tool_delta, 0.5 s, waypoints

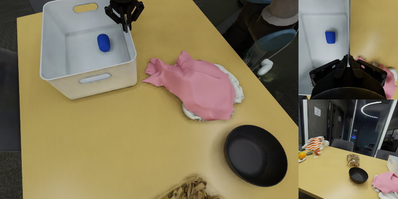R -82 398 492, -2 100 -1, 97 2 25, 4. Camera 552, 0 89 45, 100 0 0

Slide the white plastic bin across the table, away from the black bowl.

R522516503500500502538
